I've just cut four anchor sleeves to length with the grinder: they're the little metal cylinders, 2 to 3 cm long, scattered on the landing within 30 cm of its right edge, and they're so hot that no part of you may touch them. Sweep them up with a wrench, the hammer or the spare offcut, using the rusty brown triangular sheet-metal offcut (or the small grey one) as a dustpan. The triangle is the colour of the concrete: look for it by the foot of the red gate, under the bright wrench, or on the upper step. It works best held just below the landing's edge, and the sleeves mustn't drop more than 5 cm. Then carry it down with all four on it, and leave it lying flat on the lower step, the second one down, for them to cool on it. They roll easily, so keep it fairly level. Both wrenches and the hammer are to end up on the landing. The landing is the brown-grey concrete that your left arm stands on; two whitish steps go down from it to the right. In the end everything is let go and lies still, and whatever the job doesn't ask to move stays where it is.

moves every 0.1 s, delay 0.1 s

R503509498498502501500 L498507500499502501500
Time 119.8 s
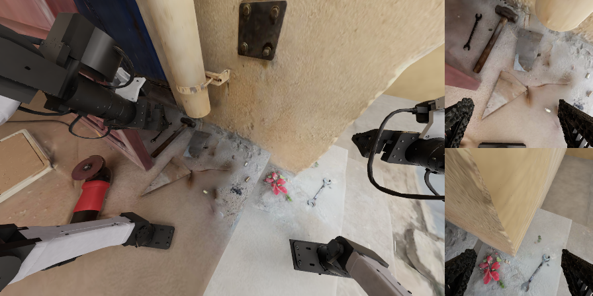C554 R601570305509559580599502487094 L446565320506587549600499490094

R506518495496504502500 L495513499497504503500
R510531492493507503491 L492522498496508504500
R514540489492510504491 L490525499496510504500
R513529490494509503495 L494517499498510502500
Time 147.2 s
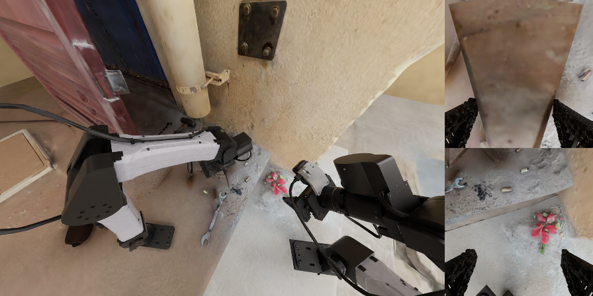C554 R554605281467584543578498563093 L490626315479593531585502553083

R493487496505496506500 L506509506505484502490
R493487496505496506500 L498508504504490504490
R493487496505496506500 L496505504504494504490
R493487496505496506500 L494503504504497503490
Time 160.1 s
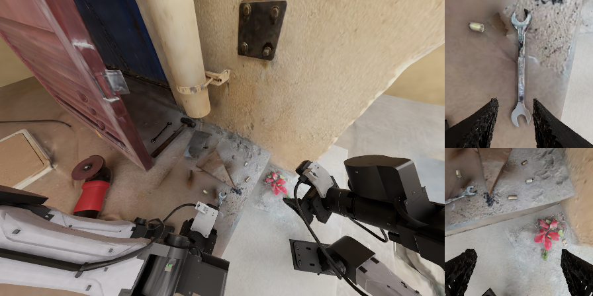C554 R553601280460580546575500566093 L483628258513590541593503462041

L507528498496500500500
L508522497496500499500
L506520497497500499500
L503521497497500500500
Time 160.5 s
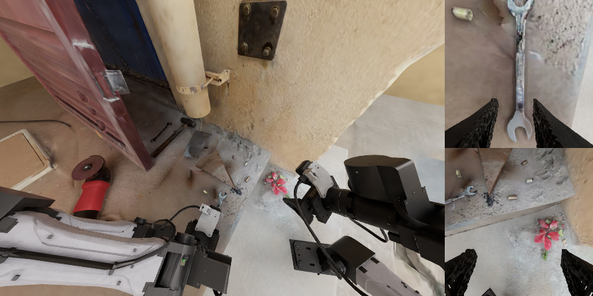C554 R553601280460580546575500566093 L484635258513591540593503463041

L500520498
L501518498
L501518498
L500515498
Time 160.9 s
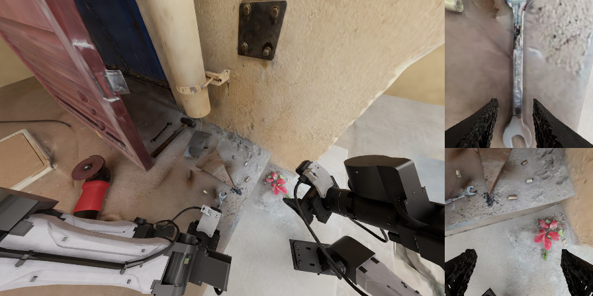C554 R553601280460580546575500566093 L484639258514591540593502463041

L500514498
L499514499
L500510499498500501500
L501504500499500500500
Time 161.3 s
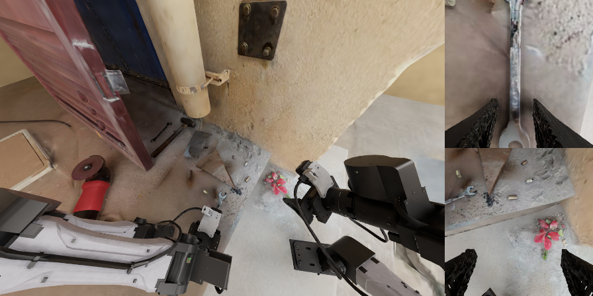C554 R553601280460580546575500566093 L485641257514591539593502463041

L501504500
L501504500
L501505500
L501505500
L501504500
L501504500
L501504500
L501505500
L501504500
L501504500
L500504500
L500504500
L500504500
L500504500
L499505501
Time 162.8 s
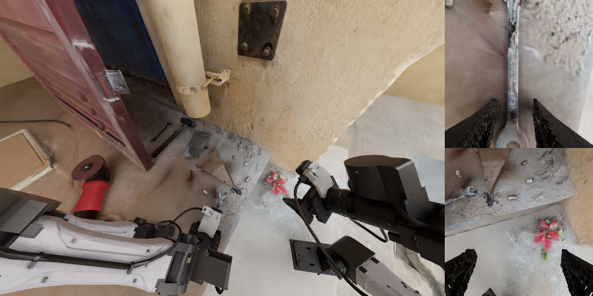C554 R553601280460580546575500566093 L485641257515591539593500463041

L498505501
L498505500
L497504500
L498504500
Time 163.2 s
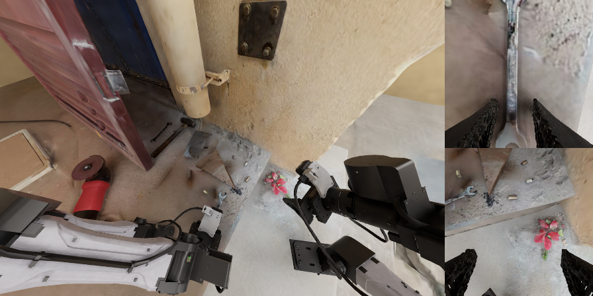C554 R553601280460580546575500566093 L486641257516591539593500463041

L497503500499500502479
L498501500499500502479
L498501499499500501470
L498502499499500501480
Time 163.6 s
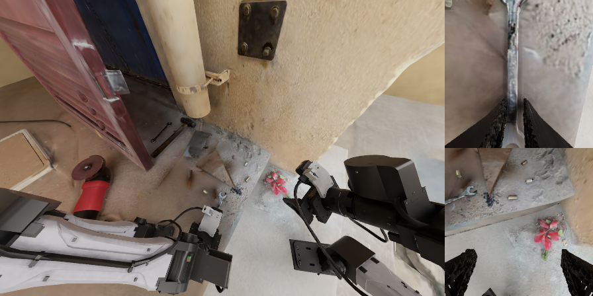C554 R553601280460580546575500566093 L486641258516591539593500463011

L498502499499501501490
L498502499499501501490
L498502499499500501490
L498502499
L498502499
L498487499
L498472499
L498470499
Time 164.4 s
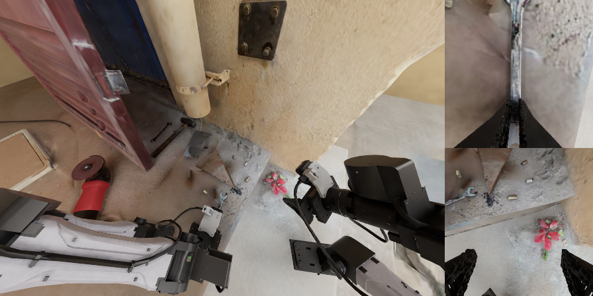C554 R553601280460580546575500566093 L485640258514591539593501463011

L500459500499499500490
L496455502500497501490
L493453503500496502490
L489457506498489501490
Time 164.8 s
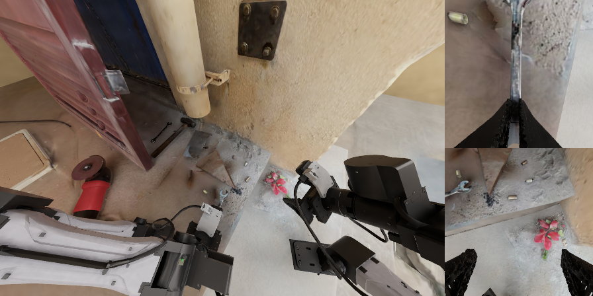C554 R553601280460580546575500566093 L487629257516591539593499463011

L483463509496481500490
L478476512495476501490
L476484513496474501490
R491502505 L476490512496473501490
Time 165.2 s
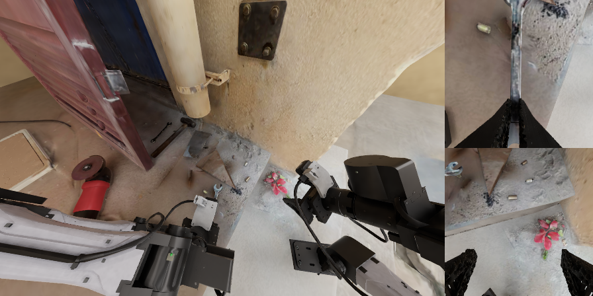C554 R553601280460580546575500566093 L483622261509592538598499481011

R481503510 L477492512497473500490
R469505516 L480492511497475499490
R464507522 L481492510498476499490
R468504524502504500500 L484492508498480500490
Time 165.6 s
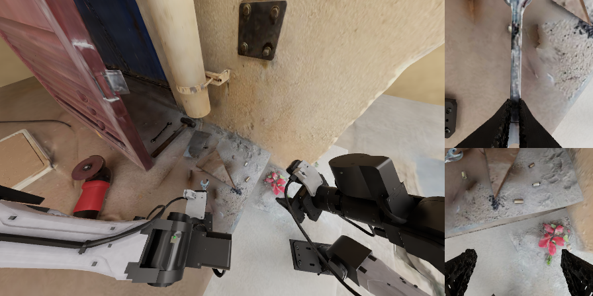C554 R546603281459580543573501569093 L478622264500593537600499502011

R468501526503505501500 L483493507498482500490
R465500528504505502500 L482494507498482501490
R463499527504504502500 L481495507498482501490
R461501527503504502500 L481506506498484503490
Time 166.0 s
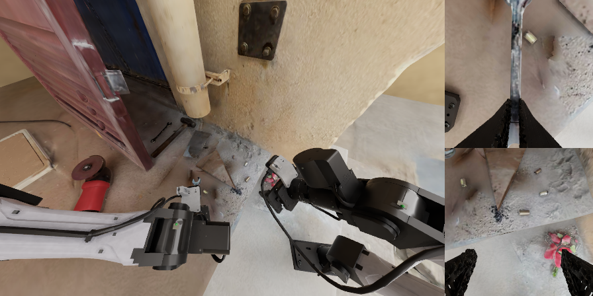C554 R535606287460582542573501568093 L475622267494593535598499520011

R461501527503503502500 L481517505498485504490
R461501527503503502500 L482525503498487505490
R461503526503503502500 L488526502499489503490
R460505525503503501500 L495523500499492501490
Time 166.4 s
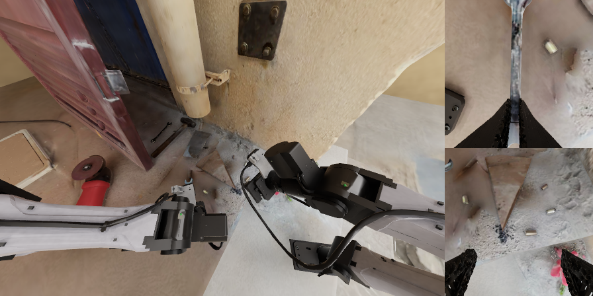C554 R523608294460581543574501567093 L469627269486593533595503532011

R462506523502502501500 L498519500499494499490
R464512523 L499513500499495499490
R466517522 L499507500499496500490
R472519517 L499503499
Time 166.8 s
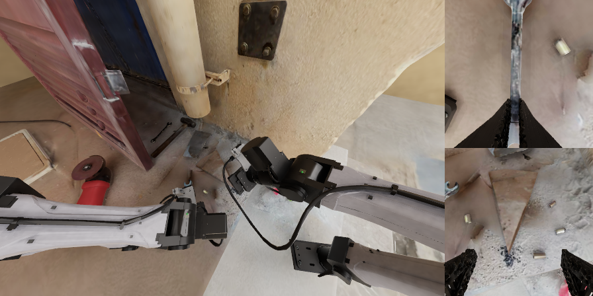C554 R510611302460581544575501567093 L469633270485594532593502536011

R477521514 L498499500500498501490
R482519511 L498497500501499501490
R484519511 L498495501501499500490
R486517509 L498494501502500500490
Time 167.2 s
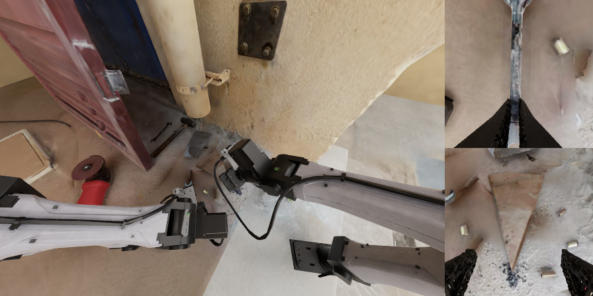C554 R504617305460581544575501566093 L469633270485594532593502537011

R490513507 L498494502
R492512506 L498494502
R493511505 L498494502
R494513504 L498494502
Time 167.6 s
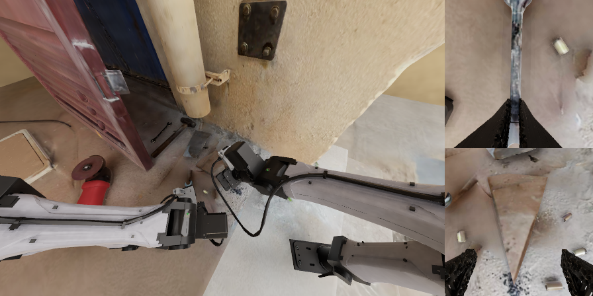C554 R502620306460580544575501566093 L469633270485594532593502537011

R495515503 L498494502
R495515503 L498494502
R496516502 L498494502
R497514501 L498494502
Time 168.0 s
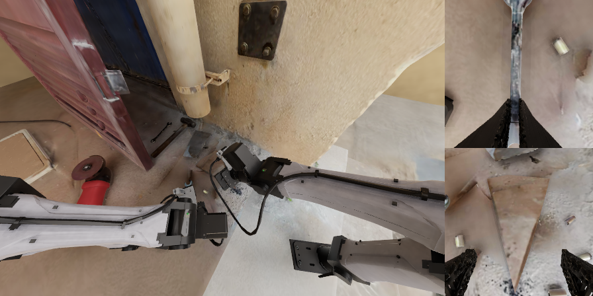C554 R500622307459579545575501566093 L469633270485594532593502537011

R499512500 L498494502
R500511500 L498495502
R501511500 L498496502
R501511499 L498497502
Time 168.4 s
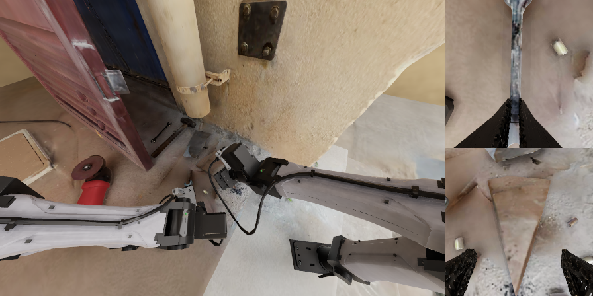C554 R499622307458579545575501566093 L469632270486594532593501537011

R502511499500501497500 L499497501
R502511499500501497500 L499497501
R502512499499501497500 L500497501
R502512499499501497500 L500497501
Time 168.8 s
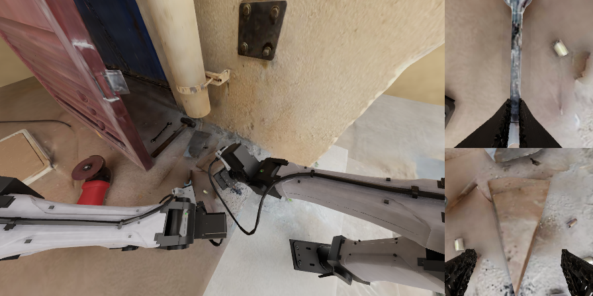C554 R499622308459579546575501566093 L469632270486593533593501537011

R502512499499501497500 L500497501
R502512499499500497500 L500497501
R502512498499500497500 L500497501
R502512499499500497500 L500498501
R502512499499500497500
R502512499499500497500
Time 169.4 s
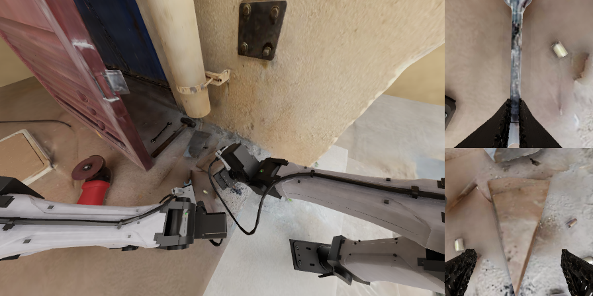C554 R499622308459579546575501566093 L469631270485593533593501537011

R502512498499500497500
R499522501499500497500
R497531503499500497500
R495538505
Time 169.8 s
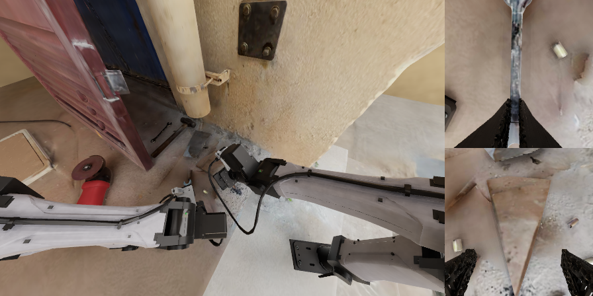C554 R498625308459579546575501566093 L469631270485593533593501537011

R495541505
R497538503499501497500
R500535501499501497500
R503532499499501497500
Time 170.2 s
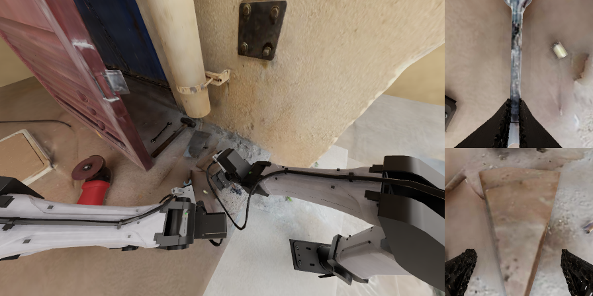C554 R496633310460580545575501566093 L469631270485593533593501537011

R504529498499500497500
R504528498498500496500
R504528500497500496500
R502523502497500496500
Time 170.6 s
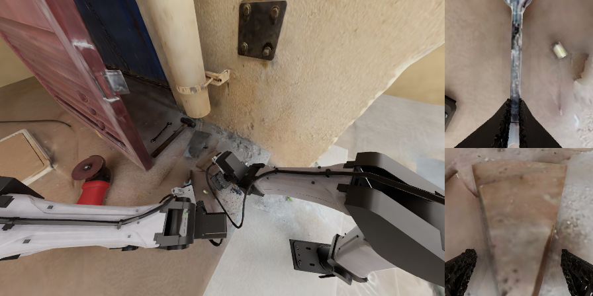C554 R495640311461580545575500566093 L469631270485593533593501537011

R499516505498500497500
R498512504499500497500
R498513504498500497500
R499512503498500496500
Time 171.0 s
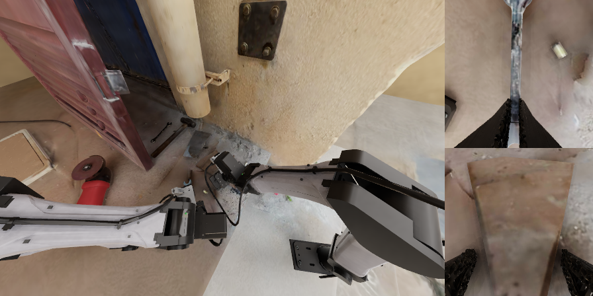C554 R492641313460580545575500566093 L469631270485593533593501537011

R499513504498499496500
R502513502497499496500
R504512500497499496486
R505511499497500496486
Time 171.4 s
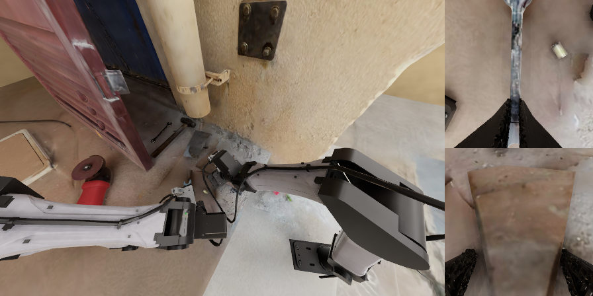C554 R490641315460579546576500565091 L469631270485593533593501537011

R505511497497499496460
R506511497497499496460
R506511497497499496460
R506511497497499496460
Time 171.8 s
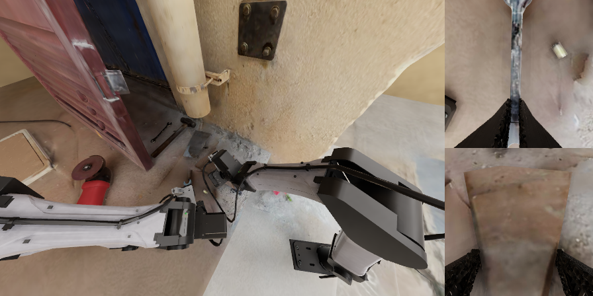C554 R490641316460579546576500565084 L469631270485593533593501537011

R506511497497499496490
R506511497497499496490
R506511497497499496490
R506511496497499496490
R506511496498499496490
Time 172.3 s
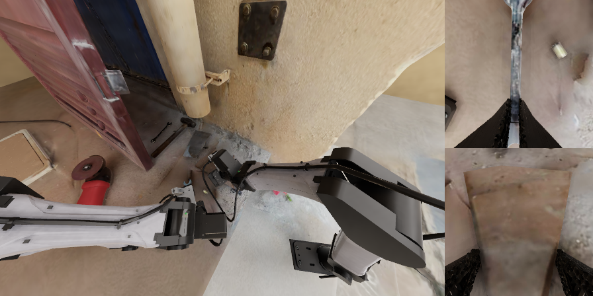C554 R490641316460579546576500565084 L469631270485593533593501537011

R506511496498499496490
R506511496498499496490
R506511496498499496490
R506511496498499496490
R506511496498499496490
R506511496498500496490
R506511496498500497490
R506510496498500497490
R507510496498500497490
R506495496498500497490
R505479497498500498490
R507459497499499498490
R509441497
R519439492501497502490
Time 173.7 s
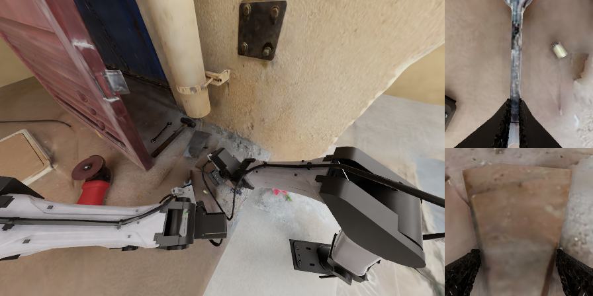C554 R492640315464583543575499566083 L469631270485593533593501537011

R525439490503496506490
R529445487504495508490
R525460487504495507490
R527472486504494507490
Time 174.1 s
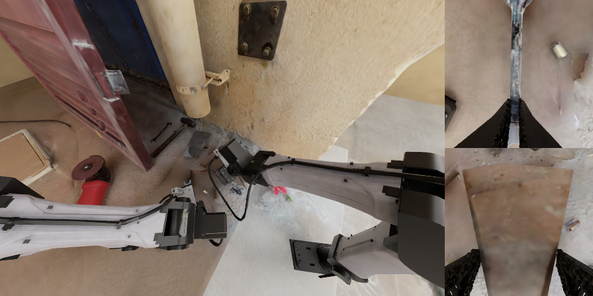C554 R503627311465584540573498568083 L469631270485593533593501537011

R528477487505493508490
R530477489507493509490
R528473491508493510490
R525473491508492510490
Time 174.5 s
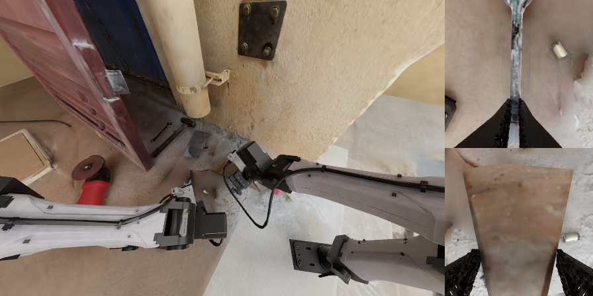C554 R516629306464586536570499571083 L469631270485593533593501537011

R526476489507492509490
R517478492507493509490
R519481489507493508490
R522484486506492508490
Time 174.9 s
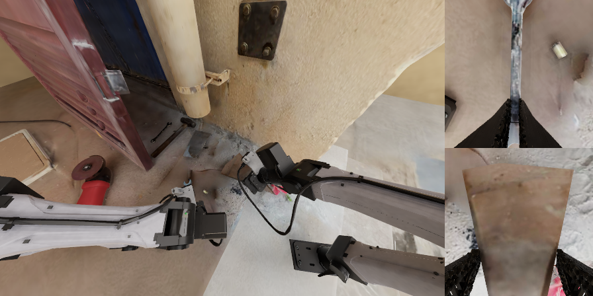C554 R525627303462585536567499574083 L469631270485593533593501537011

R527485484506492508490
R529485482507491508490
R527487479507490508490
R524490478506490507490
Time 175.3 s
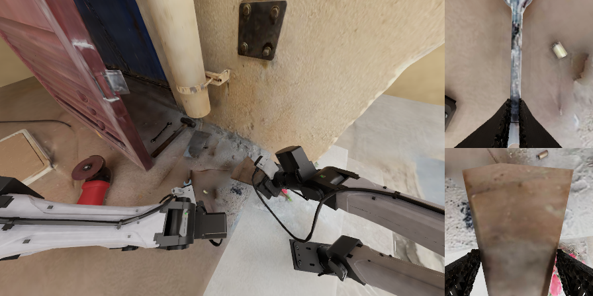C554 R537627298459584535564500576083 L469631270485593533593501537011

R524492476506489507490
R524495474506489507490
R521496474506489507490
R520497471505488506490
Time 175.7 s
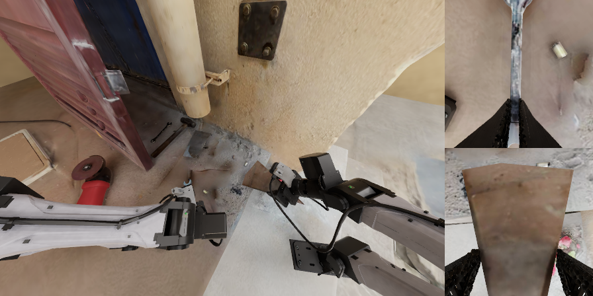C554 R551628291456583535561499579083 L469631270485593533593501537011

R519499470505487506490
R516499471505488506490
R517501470506487506490
R518501470507486506490
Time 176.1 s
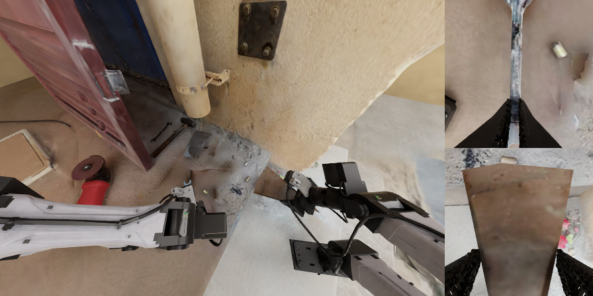C554 R560630285454582533558499582083 L469631270485593533593501537011

R513500475507487506490
R499507484507486506490
R487513491507486506490
R484511495506490507490
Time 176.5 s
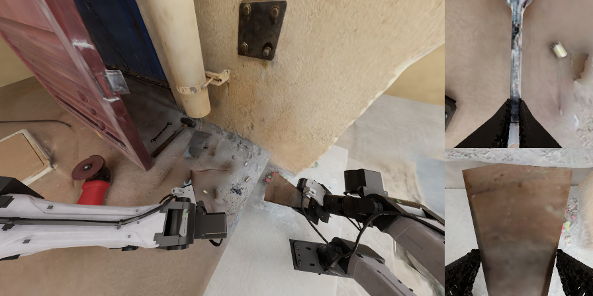C554 R567633279452582531551498586083 L469631270485593533593501537011

R484507506508494506490
R484501516511497505490
R484498517511498505490
R485499514508500506490
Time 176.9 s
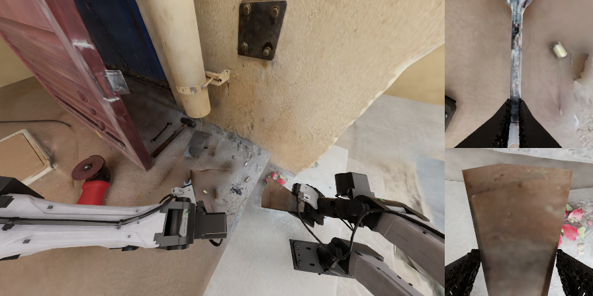C554 R565638279450581529546497589083 L469631270485593533593501537011

R486499512506501506490
R486500511505501506490
R487500509505501505490
R490500506504502504490
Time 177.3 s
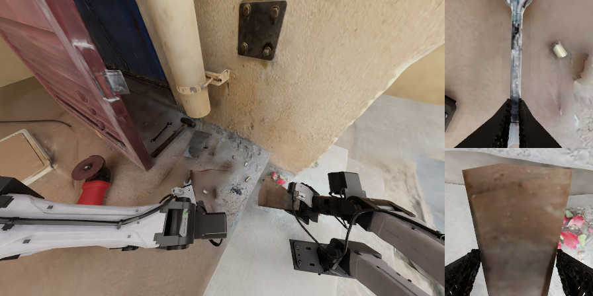C554 R562639281448581529545496589083 L469631270485593533593501537011

R493500502502503504490
R495499500501503503490
R495498500502502503490
R495497501503501503490
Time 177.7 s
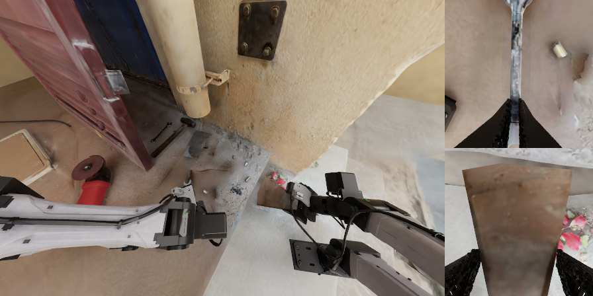C554 R562640281449581529547497588083 L469631270485593533593501537011

R494497501503501504490
R494497501503501504490
R494497501503501504490
R494497501503501504490
R494496501503501504490
R494496501503500504490
R494495502504500504490
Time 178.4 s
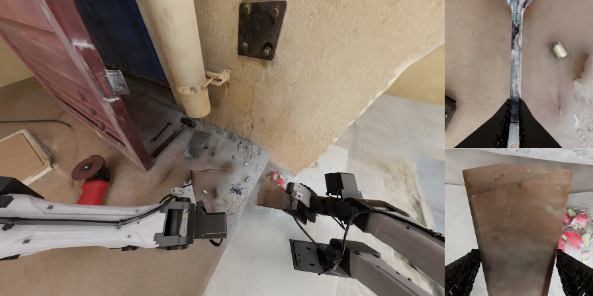C554 R562641280449581529547498588083 L469631270485593533593501537011

R494494503504500504490
R494495503504500504490
R494494503504500504490
R494494503504500504490
R494495503504500504490 L502510497499499501491
R493497503504500503490 L503520494499498502491
R492498503504500503490 L507526497
R492498504504500503490 L510530500499499502490
